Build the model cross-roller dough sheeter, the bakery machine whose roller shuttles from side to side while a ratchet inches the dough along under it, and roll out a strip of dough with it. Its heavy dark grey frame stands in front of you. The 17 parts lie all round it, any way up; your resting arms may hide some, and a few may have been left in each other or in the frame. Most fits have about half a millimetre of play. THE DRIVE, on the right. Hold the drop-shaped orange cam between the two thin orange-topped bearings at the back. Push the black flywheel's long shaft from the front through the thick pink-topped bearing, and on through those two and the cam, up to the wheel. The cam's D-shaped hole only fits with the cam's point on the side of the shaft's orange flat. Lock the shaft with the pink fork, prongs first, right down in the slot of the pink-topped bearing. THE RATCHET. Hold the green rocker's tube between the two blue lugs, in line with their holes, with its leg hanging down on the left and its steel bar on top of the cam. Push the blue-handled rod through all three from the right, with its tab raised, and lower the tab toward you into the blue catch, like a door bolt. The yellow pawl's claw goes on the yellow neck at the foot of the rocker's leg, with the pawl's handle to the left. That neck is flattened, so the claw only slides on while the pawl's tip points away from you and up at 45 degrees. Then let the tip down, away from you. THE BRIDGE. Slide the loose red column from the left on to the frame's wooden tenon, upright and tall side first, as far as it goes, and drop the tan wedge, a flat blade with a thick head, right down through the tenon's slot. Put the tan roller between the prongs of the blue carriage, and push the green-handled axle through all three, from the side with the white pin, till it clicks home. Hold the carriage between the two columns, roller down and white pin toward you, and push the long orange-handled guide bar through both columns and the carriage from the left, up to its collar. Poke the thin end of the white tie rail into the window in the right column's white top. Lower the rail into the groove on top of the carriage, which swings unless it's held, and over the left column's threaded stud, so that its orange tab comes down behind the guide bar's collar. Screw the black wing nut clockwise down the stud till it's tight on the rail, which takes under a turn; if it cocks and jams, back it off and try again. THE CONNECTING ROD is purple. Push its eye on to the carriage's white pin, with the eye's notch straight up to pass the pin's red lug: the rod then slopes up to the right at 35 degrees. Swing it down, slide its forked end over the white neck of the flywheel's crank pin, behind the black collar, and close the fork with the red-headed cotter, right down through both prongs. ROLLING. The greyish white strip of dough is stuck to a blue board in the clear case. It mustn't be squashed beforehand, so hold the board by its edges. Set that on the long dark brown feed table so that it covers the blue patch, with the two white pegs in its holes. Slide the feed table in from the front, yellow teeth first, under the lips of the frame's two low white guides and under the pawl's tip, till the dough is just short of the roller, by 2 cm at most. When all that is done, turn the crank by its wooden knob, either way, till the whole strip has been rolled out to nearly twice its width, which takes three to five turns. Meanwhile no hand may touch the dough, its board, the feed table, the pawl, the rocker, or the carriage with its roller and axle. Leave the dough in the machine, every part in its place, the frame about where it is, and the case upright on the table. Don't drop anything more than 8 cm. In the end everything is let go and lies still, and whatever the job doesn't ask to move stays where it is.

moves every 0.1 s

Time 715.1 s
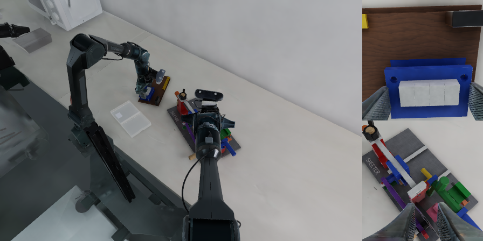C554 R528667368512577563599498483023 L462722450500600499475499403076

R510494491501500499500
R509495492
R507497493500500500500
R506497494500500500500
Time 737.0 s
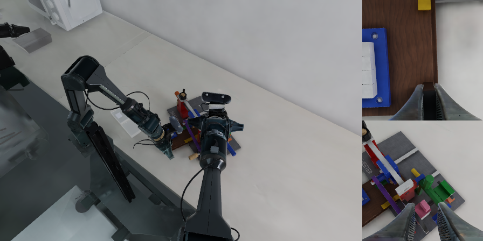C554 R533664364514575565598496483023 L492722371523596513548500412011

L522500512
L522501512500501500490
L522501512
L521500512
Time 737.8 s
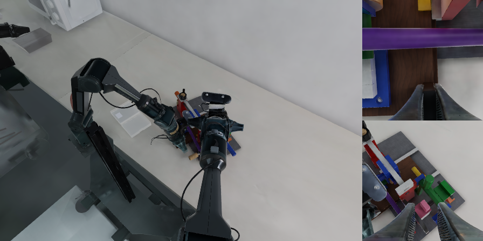C554 R533664364514575565598496483023 L505722378524596513548500412011

L505500503
L505500503
L505500503
L506500503
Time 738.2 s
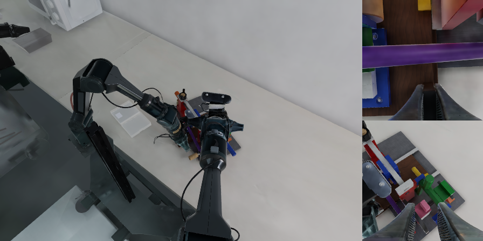C554 R533664364514575565598496483023 L507722379524596513548500412011

L506500503
L507500503
L504500502
hold
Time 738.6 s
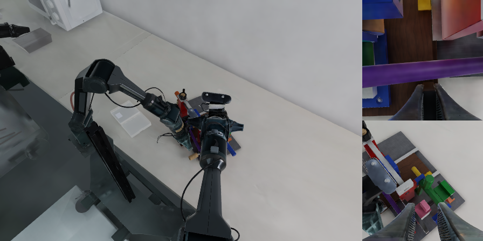C554 R533664364514575565598496483023 L509722380523596513548500412011

hold
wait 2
L499499498500500500514
L500498497500500499514
L500498497500500499511
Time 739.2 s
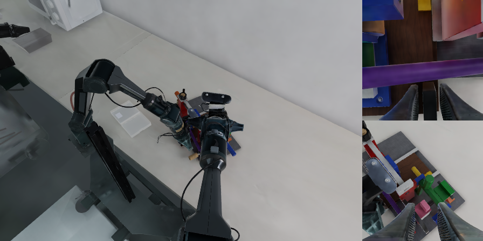C554 R533664364514575565598496483023 L509722381523596513548500412023

L500499497
L499499498
L499499498
hold
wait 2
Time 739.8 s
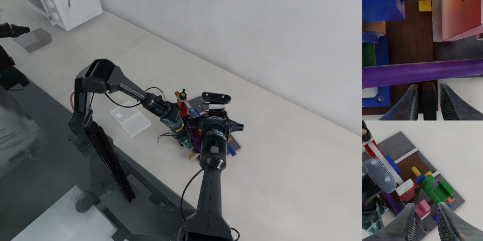C554 R533664364514575565598496483023 L509722381524596513548500413023

hold
L498501499
L498501499
L498501499
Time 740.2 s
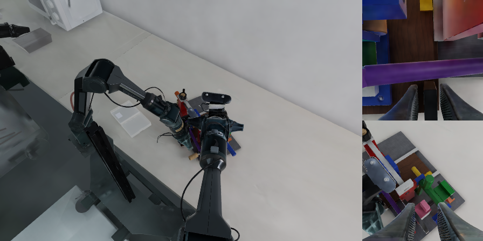C554 R533664364514575565598496483023 L509722381524596513549500413023

hold
hold
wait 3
R497509499498504504508 L497489499
R494519498496508508508 L495477497501500501500
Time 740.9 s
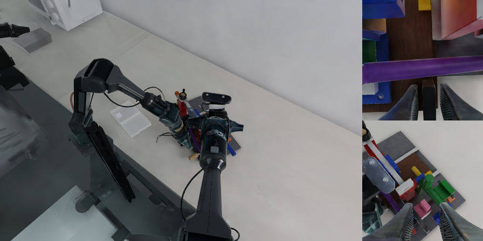C554 R533665364514576564598498481029 L509720380524596513548500412023

R491530497493513513500 L493467497501500500500
R489537496491515514500 L492464498500498500500
R488539495491517515500 L492467503497492495500
R487540494490517515500 L491472508494487492500
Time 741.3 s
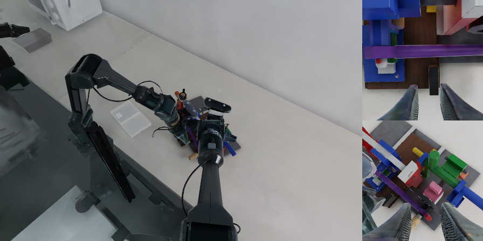C554 R530676362511583554592512463031 L505709381525596515551500414023

R486539494491518514500 L489479513492483489500
R485537495491518513500 L489484517491481487500
R484536496491518513500 L489485519490481485500
R484535497491518512500 L489483519490481484500
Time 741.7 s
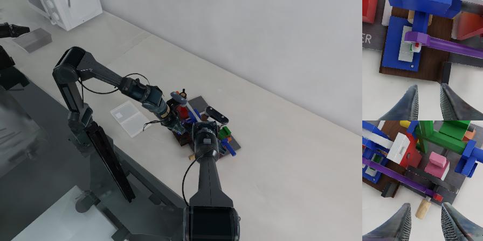C554 R525688360508590542580520443031 L499703385534593513566486426023

R483535497491519512500 L488481519490482483500
R482535496490520512500 L488481519490483483500
R481534496490520511500 L488481520490484482500
R481534496490520511500 L488480520491484482500
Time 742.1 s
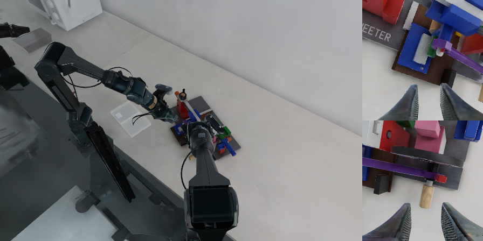C554 R520699358505595530562521424031 L493697391548587511574467442023

R482531496491519509500 L490481519491483482500
R484528496491517508500 L492481519490483483500
R489518497494511505500 L494482520490483483500
R493509498497505503500 L495484519491485484500
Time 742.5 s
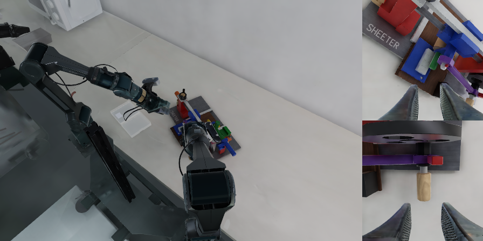C554 R516707357502598521546518413031 L489692397560579514576449460023

R496503500 L498488513493489488500
R497502501 L500490512493490489500
R497502501 L501490511494491490500
R498502500 L501491511494491490500
